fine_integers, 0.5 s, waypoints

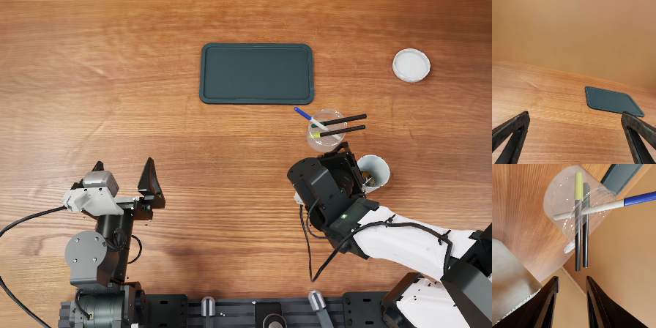R 298 -167 100, 81 -36 -46, 58 46 67, 25. L 242 243 190, 99 -5 -9, -3 -97 22, 93. Camera 8 36 881, 32 0 -95, -1 -100 0
29751,-16690,10023,12175,16604,2690,2470,24203,24291,19023,21867,1956,19790,9340

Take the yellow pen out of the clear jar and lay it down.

30636,-17102,10359,11773,16550,2344,2364,24203,24291,19026,21866,1956,19792,9340
